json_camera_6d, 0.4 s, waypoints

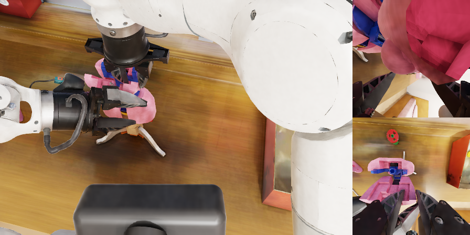R -87 -66 645, 1 52 85, 98 16 -11, 28. L -86 -6 671, 92 0 40, 35 -48 -81, 77. Camera 854, -1 -49 -87
{"right": {"position": [-0.087, -0.066, 0.645], "rotation": [0.197, -0.839, 0.508, 0.980, 0.165, -0.108], "gripper": 0.028}, "left": {"position": [-0.086, -0.006, 0.671], "rotation": [-0.191, -0.879, 0.437, 0.353, -0.477, -0.805], "gripper": 0.077}}

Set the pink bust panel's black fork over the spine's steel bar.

{"right": {"position": [-0.087, -0.065, 0.654], "rotation": [0.188, -0.841, 0.508, 0.982, 0.153, -0.110], "gripper": 0.000}, "left": {"position": [-0.085, -0.005, 0.670], "rotation": [-0.187, -0.883, 0.430, 0.353, -0.469, -0.810], "gripper": 0.076}}
